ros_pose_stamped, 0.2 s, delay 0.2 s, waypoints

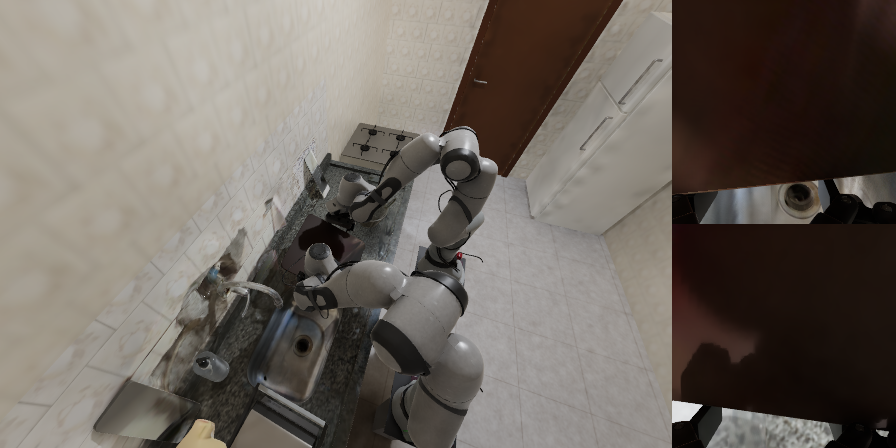R 496 -298 113, 15 5 -99, 99 2 15, 83. L 491 41 108, 15 -6 -99, -99 0 -15, 80. Camera 232 484 1150, 21 -60 -77, -94 -34 1
right_pose: {position: {x: 0.4956, y: -0.2977, z: 0.1135}, orientation: {x: 0.695, y: 0.714, z: 0.071, w: 0.033}}
right_gripper: {position: 0.0835}
left_pose: {position: {x: 0.4915, y: 0.0410, z: 0.1077}, orientation: {x: -0.702, y: 0.708, z: -0.075, w: 0.034}}
left_gripper: {position: 0.0800}

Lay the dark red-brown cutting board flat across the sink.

right_pose: {position: {x: 0.4602, y: -0.2163, z: 0.1146}, orientation: {x: 0.691, y: 0.719, z: 0.067, w: 0.000}}
right_gripper: {position: 0.0830}
left_pose: {position: {x: 0.4595, y: 0.0241, z: 0.1265}, orientation: {x: -0.690, y: 0.715, z: -0.107, w: 0.020}}
left_gripper: {position: 0.0802}
